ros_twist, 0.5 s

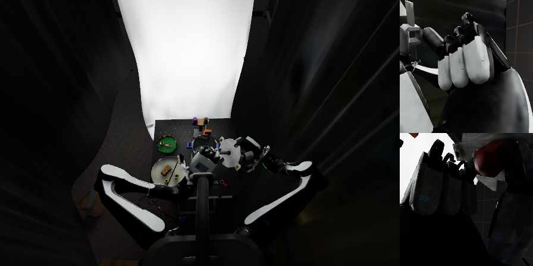R 367 -149 208, -30 81 51, -93 -36 2, 26, tips 40 97 68, 43 48 76, 23 76 1, 39 72 -12, 53 71 -25. L 331 -56 283, 45 -77 -46, 19 -42 89, 20, tips 34 -95 75, 36 -53 81, 15 -76 10, 30 -76 -4, 44 -76 -15. Camera -127 35 1157, 54 -3 -84, -4 -100 1

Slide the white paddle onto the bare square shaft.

right_twist: {linear: {x: 0.001, y: -0.001, z: -0.004}, angular: {x: -0.03, y: -0.01, z: -0.03}}
right_gripper: {position: 0.000}
right_thumb: {thumb_x: 0.000, thumb_y: 0.000, thumb_z: 0.000}
right_index: {index_x: 0.000, index_y: 0.000, index_z: 0.000}
right_middle: {middle_x: 0.000, middle_y: 0.000, middle_z: 0.000}
right_ring: {ring_x: 0.000, ring_y: 0.000, ring_z: 0.000}
right_little: {little_x: 0.000, little_y: 0.000, little_z: 0.000}
left_twist: {linear: {x: 0.003, y: -0.001, z: 0.004}, angular: {x: 0.00, y: -0.01, z: 0.01}}
left_gripper: {position: 0.000}
left_thumb: {thumb_x: 0.000, thumb_y: 0.000, thumb_z: 0.000}
left_index: {index_x: 0.000, index_y: 0.000, index_z: 0.000}
left_middle: {middle_x: 0.000, middle_y: 0.000, middle_z: 0.000}
left_ring: {ring_x: 0.000, ring_y: 0.000, ring_z: 0.000}
left_little: {little_x: 0.000, little_y: 0.000, little_z: 0.000}
